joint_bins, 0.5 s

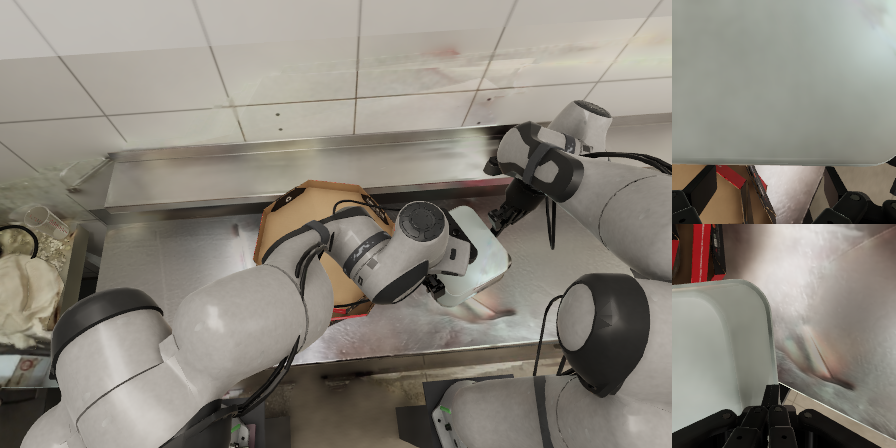R joints 0 -3 -19 -135 8 113 -44, 389 -406 314, -26 24 -94, 31 -90 -31, 0. L joints -64 8 5 -126 -5 145 10, 302 -207 316, 6 -18 -98, -91 -41 2, 88. Camera 28 1 1213, 42 -3 -91, -8 -100 -1

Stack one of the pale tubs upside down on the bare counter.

118 141 118 133 121 132 105 0 119 154 127 156 133 124 108 255
